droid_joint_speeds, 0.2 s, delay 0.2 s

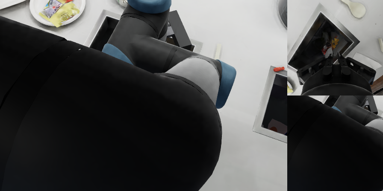R joints -178 -83 136 -143 -90 49, 383 151 26, 0 0 -100, -73 -68 0, 16. Camera 7 -15 802, 37 17 -91, 43 -91 0

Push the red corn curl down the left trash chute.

[-0.03, -0.29, -0.18, 0.47, 0.00, -0.04, 0.34]
